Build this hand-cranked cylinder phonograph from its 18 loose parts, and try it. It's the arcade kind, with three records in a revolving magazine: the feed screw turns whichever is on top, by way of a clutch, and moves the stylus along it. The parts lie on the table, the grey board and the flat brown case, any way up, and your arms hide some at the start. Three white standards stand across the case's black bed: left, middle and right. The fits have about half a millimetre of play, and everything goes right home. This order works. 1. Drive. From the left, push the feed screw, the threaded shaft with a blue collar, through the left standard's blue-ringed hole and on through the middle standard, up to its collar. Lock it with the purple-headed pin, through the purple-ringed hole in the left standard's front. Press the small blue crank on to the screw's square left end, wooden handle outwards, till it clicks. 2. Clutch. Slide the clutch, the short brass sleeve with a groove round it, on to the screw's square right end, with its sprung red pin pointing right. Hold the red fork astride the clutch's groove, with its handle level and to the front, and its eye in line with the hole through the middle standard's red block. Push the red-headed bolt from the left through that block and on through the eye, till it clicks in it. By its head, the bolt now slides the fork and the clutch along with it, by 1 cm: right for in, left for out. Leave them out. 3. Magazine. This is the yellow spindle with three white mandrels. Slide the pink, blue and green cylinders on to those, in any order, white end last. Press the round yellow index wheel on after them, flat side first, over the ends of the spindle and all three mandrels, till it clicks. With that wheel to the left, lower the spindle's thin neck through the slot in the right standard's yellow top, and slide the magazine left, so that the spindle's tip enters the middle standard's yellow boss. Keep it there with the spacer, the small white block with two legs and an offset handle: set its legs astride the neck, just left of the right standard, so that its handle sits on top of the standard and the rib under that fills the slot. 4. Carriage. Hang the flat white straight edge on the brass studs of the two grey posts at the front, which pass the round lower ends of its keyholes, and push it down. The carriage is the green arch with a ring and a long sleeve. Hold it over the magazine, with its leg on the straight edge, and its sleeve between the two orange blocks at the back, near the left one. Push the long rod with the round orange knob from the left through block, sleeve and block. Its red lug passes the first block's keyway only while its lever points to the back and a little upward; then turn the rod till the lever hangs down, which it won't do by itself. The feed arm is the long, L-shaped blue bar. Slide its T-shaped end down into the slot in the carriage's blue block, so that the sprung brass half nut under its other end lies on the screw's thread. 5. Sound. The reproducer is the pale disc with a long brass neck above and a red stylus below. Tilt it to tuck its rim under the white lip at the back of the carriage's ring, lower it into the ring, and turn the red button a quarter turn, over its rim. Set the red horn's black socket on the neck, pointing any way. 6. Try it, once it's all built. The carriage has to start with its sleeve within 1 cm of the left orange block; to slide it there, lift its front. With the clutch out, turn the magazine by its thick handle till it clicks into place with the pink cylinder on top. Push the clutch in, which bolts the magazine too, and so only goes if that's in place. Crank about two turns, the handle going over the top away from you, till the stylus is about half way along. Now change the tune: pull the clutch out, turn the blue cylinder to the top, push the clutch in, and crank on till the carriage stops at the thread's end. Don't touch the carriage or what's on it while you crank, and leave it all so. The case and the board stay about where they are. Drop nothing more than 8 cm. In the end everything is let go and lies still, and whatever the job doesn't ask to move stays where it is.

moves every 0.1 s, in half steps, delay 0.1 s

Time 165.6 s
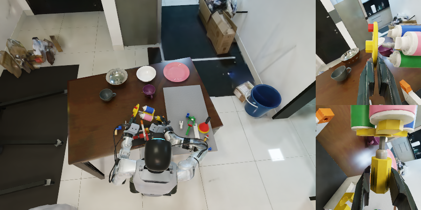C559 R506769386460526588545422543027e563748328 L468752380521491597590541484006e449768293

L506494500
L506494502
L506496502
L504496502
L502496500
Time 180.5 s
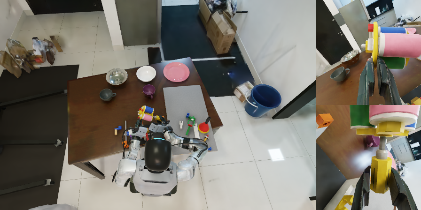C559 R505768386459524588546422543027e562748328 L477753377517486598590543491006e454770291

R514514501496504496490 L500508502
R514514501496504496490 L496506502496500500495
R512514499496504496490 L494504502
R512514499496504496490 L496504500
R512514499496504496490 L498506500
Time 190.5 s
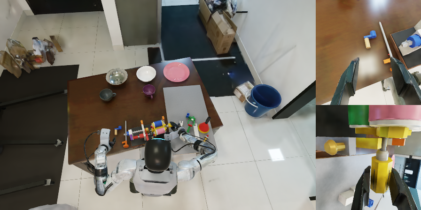C559 R525787383448544574492412546027e573742319 L432771353511561579599500487049e434755280

R514508501498504496490
R516510501498504496490
R510512496496502496490
R506516490494500496490
R499516488494498498490
R491514484494496500490
R487514483494494500490
R487510487494496500490
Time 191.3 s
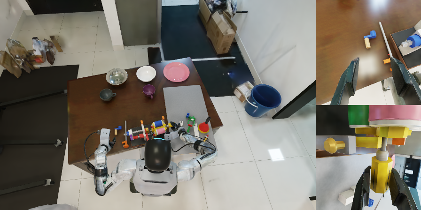C559 R525787383448544574492412546027e574742319 L432771353511561579599500487049e434755280

R490508490496496500490
R498510494496498498490
R506512496496500496490
R506512496
R504516496
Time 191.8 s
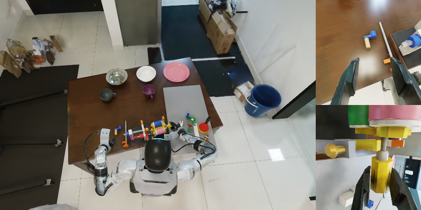C559 R525787383448543573492412546027e573742319 L432771353511561579599500487049e434755280

R504520498498500498490
R500524498
R500524496
R500520496
R500520494
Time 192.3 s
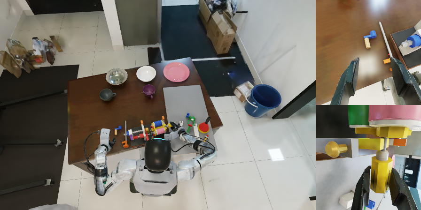C559 R525788383447542574494411546027e573743319 L432771353511561579599500487049e434755280

R500518494
R500518494
R498518494
R498518494
R500518494
R500518494
R500512494496498494490
R500506494496498494490
R498500492496498494490
R500494492496498494490
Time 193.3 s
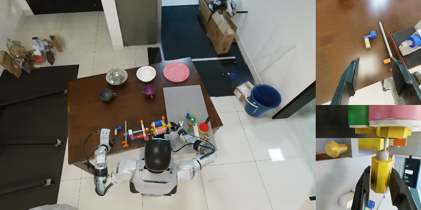C559 R525788383447542574493411546027e573743319 L432771353511561579599500487049e434755280

R500488492496498494490
R498486494496498496490
R498486496
R500482498
R500486500
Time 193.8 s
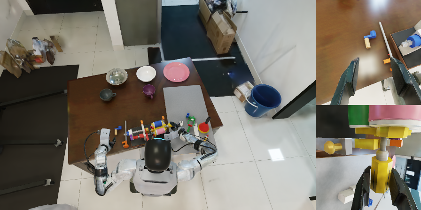C559 R525785382448545572490413548027e574741319 L432771353511561579599500487049e434755280

R498492500
hold
hold
hold
hold
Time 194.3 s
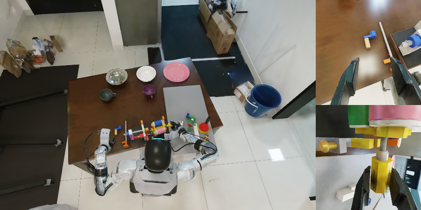C559 R525784382448546572490413548027e574740318 L432771353511561579599500487049e434755280

hold
hold
R500502500500504496490
R502504502500510494490
R502506502500512492490
R500506502500512492490
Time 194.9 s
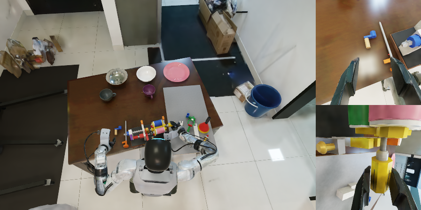C559 R525784383452547574490413548027e574740319 L432771353511561579599500487049e434755280

R502514500500508494490
R502520500
R502518498
R502520498
R502522496
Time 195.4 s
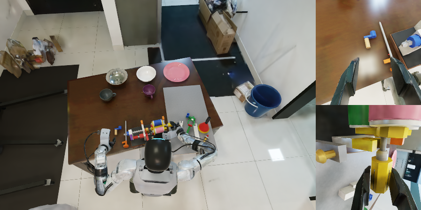C559 R525786383456548576490413549027e573742320 L432771353511561579599500487049e434755280

R500522496
R502524496
R504530496
R504532494
R504530492
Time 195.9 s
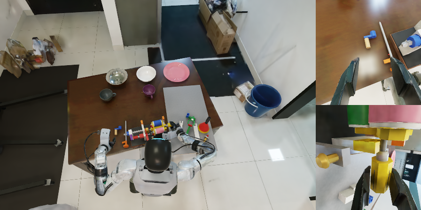C559 R525787384455545577491412547027e573743320 L432771353511561579599500487049e434755280

R502528490494500496490
R502526490494500496490
R504526490494500494490
R503526488492500494490
R503526488492500494490
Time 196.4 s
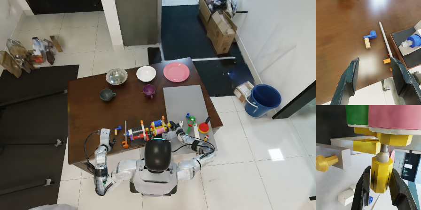C559 R525787384455544578492411546027e572743320 L432771353511561579599500487049e434755280

R504526490492500494490
R504526490494500494490
R504526490494500494490
R504518490494500494490
R504512490494500494490
R504506490494500496490
R502496492
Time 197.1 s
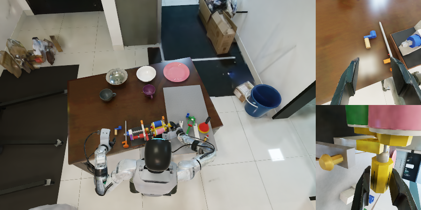C559 R525788384456546577491412547027e572743320 L432771353511561579599500487049e434755280

R502492492
R500488494
R498486496
R498484498
R500490498
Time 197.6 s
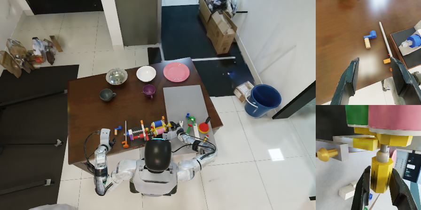C559 R525785383456548576490413549027e573741319 L432771353511561579599500487049e434755280

R502496498
R500500500
hold
hold
R500502502500504496490
R502504502502510494490
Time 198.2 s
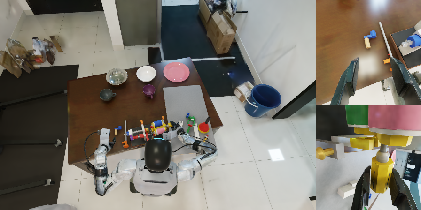C559 R526785383457548576490413549027e574741319 L432771353511561579599500487049e434755280

R502504502502514492490
R502506502502514490490
R504514500502510494490
R504520498502504496490
R504522498
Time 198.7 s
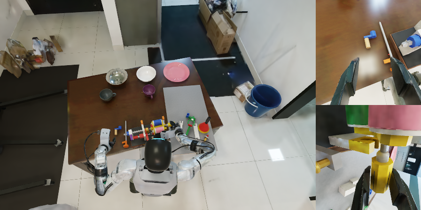C559 R525785383465549580491413549027e572742321 L432771353511561579599500487049e434755280

R502522498
R502520498
R500522498
R502526498
R502528496
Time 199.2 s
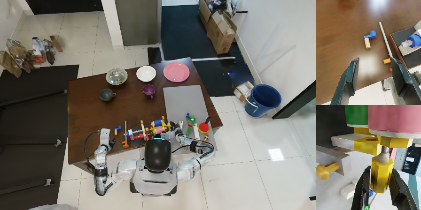C559 R526787384465547581491412547027e571744321 L432771353511561579599500487049e434755280

R500526492496500496490
R502524490494500494490
R504522490494500494490
R504522490494498496490
R504520490494500496490
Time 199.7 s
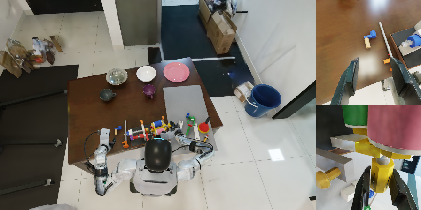C559 R525788384465546582491412546027e571745321 L432771353511561579599500487049e434755280

R504520490494500496490
R504520490494500496490
R504520490494500496490
R504512492496500496490
R504504492
R504502492
R502502494
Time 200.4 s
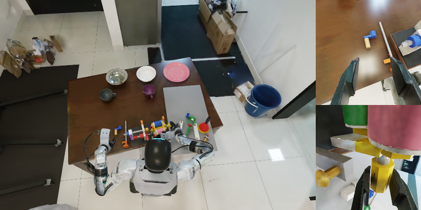C559 R526788384465546581491412546027e571745321 L432771353511561579599500487049e434755280

R500502496498500500490
R508506498498502498490
R516508499498504496490
R518510499
R512514495
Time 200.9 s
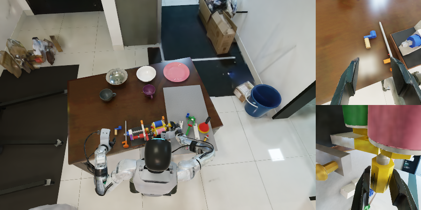C559 R526788384466547581491412547027e571744321 L432771353511561579599500487049e434755280

R508518490494502498490
R501518488494500498490
R493518484494496500490
R487518485494494500490
R487512487494496500490
R490508490496496500490
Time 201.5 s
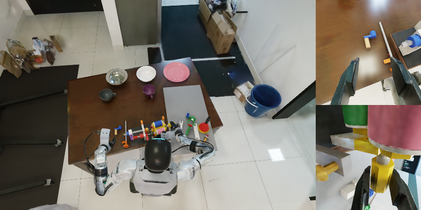C559 R526788384465547581491412547027e571744321 L432771353511561579599500487049e434755280

R500510492
R506512494496500498490
R506512494
R506518496498502498490
R504524498
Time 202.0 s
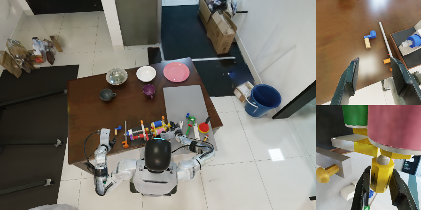C559 R525788384464547581491412547027e571744321 L432771353511561579599500487049e434755280

R504526500500500498490
R502520498
R500518494
R500518492
R500518492
